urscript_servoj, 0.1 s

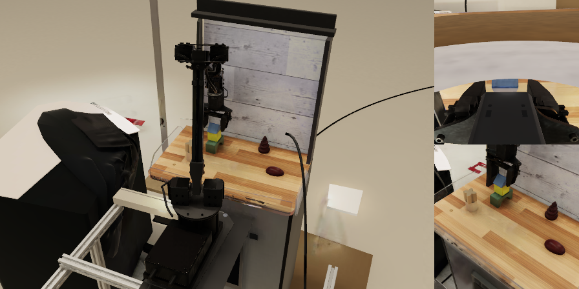R joints 17 23 8 1 60 18, 340 98 80, -2 -1 -100, -4 -100 1, 50. Camera -589 -269 723, 76 29 -58, 36 -93 0
servoj([0.3044, 0.3976, 0.1420, 0.0235, 1.0547, 0.3097])
rq_move(29)

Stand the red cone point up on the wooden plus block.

servoj([0.2388, 0.2778, 0.1343, -0.0065, 1.0999, 0.2589])
rq_move(27)
